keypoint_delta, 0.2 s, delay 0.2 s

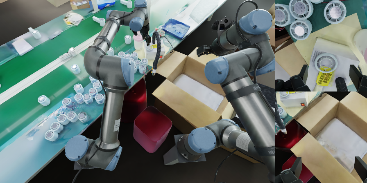R 351 548 540, -3 90 45, 100 0 6, 87. L 62 778 905, 15 99 6, -40 0 92, 72. Camera 954, 0 86 51, 100 0 0

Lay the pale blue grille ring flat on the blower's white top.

R500500500496500500505500500 L496490498502499496498499505
